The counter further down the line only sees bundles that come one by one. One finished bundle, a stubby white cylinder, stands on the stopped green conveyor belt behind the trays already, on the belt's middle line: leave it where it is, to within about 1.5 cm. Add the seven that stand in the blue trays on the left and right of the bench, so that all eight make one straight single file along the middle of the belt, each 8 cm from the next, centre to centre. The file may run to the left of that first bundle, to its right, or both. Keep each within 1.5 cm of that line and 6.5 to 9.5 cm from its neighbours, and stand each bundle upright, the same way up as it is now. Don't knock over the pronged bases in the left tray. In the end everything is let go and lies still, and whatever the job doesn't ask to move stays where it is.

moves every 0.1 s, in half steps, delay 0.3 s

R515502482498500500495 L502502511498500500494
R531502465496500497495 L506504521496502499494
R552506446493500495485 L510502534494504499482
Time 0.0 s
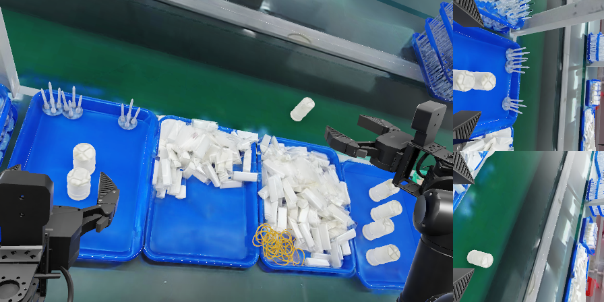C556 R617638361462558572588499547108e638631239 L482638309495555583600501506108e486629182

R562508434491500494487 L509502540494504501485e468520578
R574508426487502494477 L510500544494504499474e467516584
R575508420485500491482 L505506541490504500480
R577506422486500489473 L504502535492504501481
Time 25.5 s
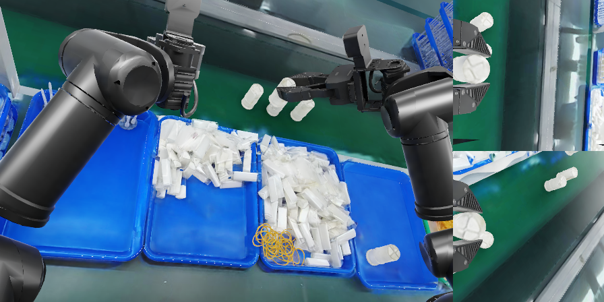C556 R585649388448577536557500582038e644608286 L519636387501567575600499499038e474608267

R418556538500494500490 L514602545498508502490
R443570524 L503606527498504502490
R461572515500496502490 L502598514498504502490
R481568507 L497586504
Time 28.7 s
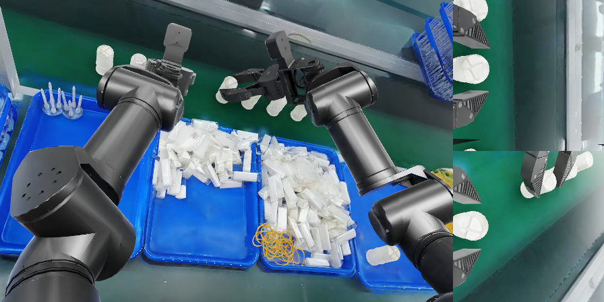C556 R563677400446577533552500585065e620606296 L525675403507567574600500491061e495603277

R510394492 L502444500
R530398471 L502430500502500498505
R547412449506500503500 L502422498502502498505
R567444431 L499420494502502500509
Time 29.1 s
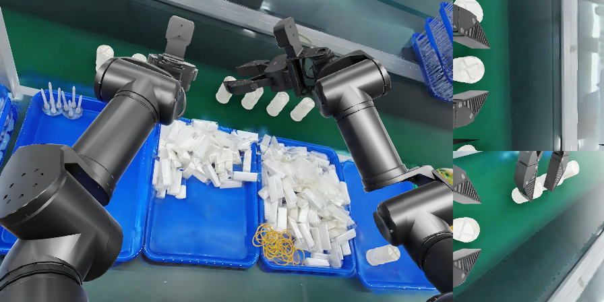C556 R563661398445577532552501585065e625607294 L525667402507567574600500491061e490603276

R571464419e591522443 L500420490504500501506
R576484414 L501422482504500499510
R582494415 L499426473504502499508e455494488
R581500411502498502500 L496434463504502499512e450498483
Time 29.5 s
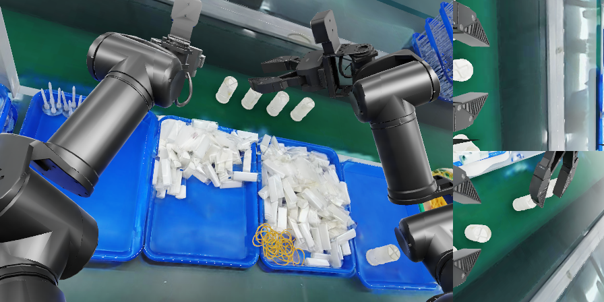C556 R575648385444576534552501585065e640610286 L524652401507566575600501491069e483602275

R581502411 L493440456504502501509
R583504411 L497450447504502499513
R581504411500500502500 L494458440504500499509
R583502411 L494472432504502501513
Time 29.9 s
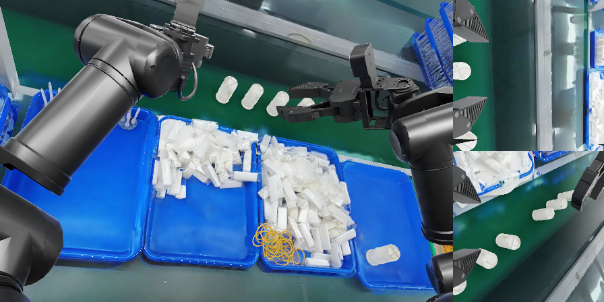C556 R594647366443575534552500586065e657613267 L523637392508564576599500490082e473603270

R583504409500500502500 L496478428504502499510
R583504411502500502500 L493490426502502498514
R583506409 L495496426502502500510
R583504409 L491500425504500501510e476532443
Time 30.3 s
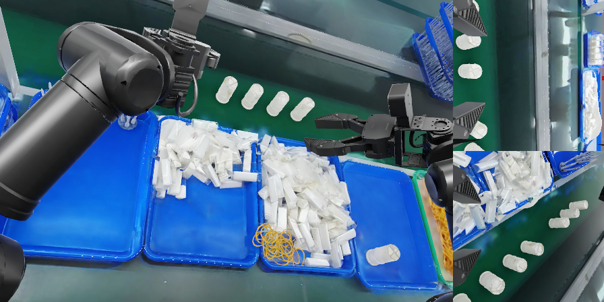C556 R608646350442574535551500586065e666613249 L522631380508562578599500490095e466606263

R583502409500502502500 L495500424504502499506e476532439
R585504411e482488383 L491504423
R587506410 L491502423
R587502412502502502500 L492502428502500498500
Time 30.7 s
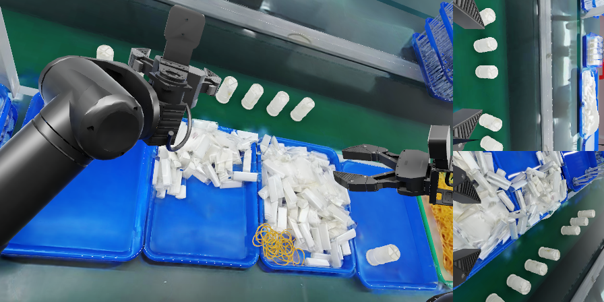C556 R624646332440572535551500586065e669611226 L520631365509560580599500489107e459611252

R587502412 L494504430504502499500
R587508412 L491508435
R582508415 L494508440
R572510423 L495510450e489508449
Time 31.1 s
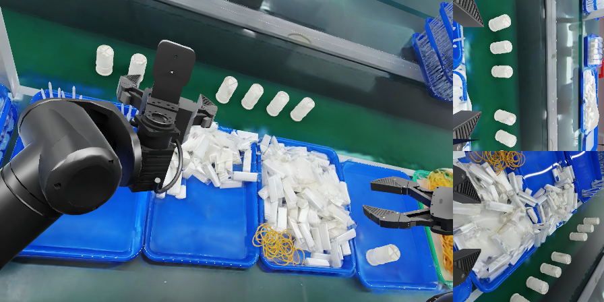C556 R640646315439571536550500586065e664608206 L518631350510558581599500488108e454614240

R565512432 L496514455502500500500e492508452
R547520449500502502500e502464464 L496518467
R537528462e509462473 L499522473
R521520473 L498514487
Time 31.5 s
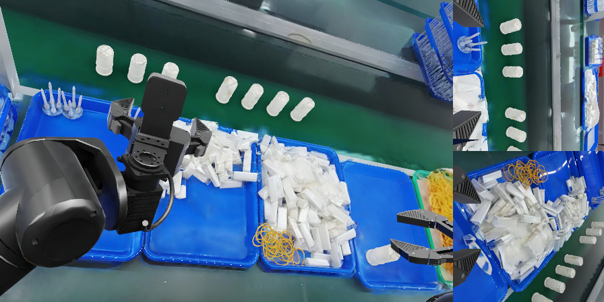C556 R655648299440571536551500586065e660603195 L517633339510557581599500488108e450615230

R504506490 L499506494
hold
hold
hold
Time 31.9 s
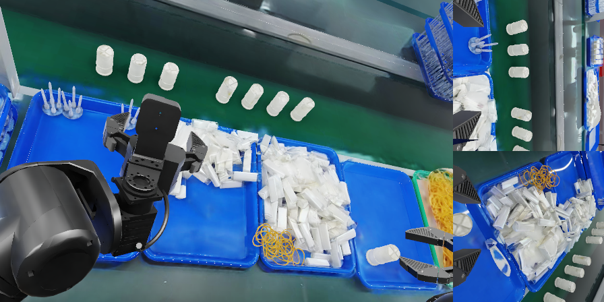C556 R659652295439571536552500586065e660600191 L517636336510557581599500488108e449615226

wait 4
R500520500
R502538498
R502550498
R500550500e503500505
R500544500e508496503
R501536496
